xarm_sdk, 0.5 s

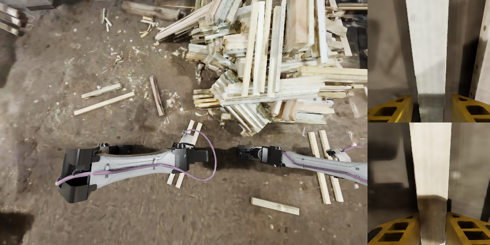R -61 -739 16, 0 1 -100, 5 -100 -1, 23. L 10 16 22, -1 1 -100, -35 -94 -1, 34. Camera 72 1 606, 16 1 -99, 1 -100 -1
right.set_servo_cartesian([-61.3, -738.9, 16.4, -179.5, -0.1, 2.7])
right.set_gripper_position(205)
left.set_servo_cartesian([9.7, 16.2, 21.6, -179.4, 0.6, -20.2])
left.set_gripper_position(305)

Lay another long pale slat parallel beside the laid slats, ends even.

right.set_servo_cartesian([-60.2, -737.7, 39.3, -179.6, -0.1, 2.7])
right.set_gripper_position(92)
left.set_servo_cartesian([9.7, 16.9, 45.9, -179.4, 0.6, -20.2])
left.set_gripper_position(294)
